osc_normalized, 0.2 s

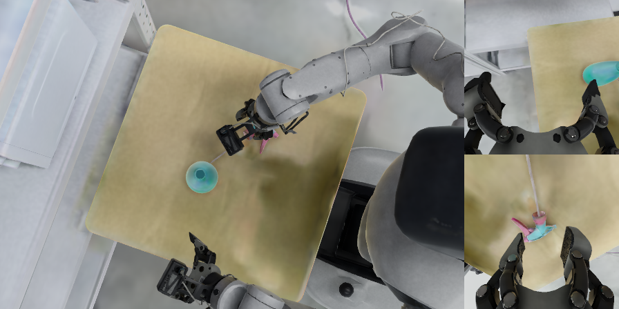R 392 -123 100, 20 18 -96, 75 -67 3, 56. L 457 242 221, 79 -13 -59, -15 -99 2, 121. Camera 382 109 1452, 2 -11 -99, -95 -31 1

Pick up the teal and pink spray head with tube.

[-0.031, 0.083, -0.096, -0.074, 0.130, 0.148, 0.24, 0.000, 0.000, 0.000, 0.000, 0.000, 0.000, -1.00]
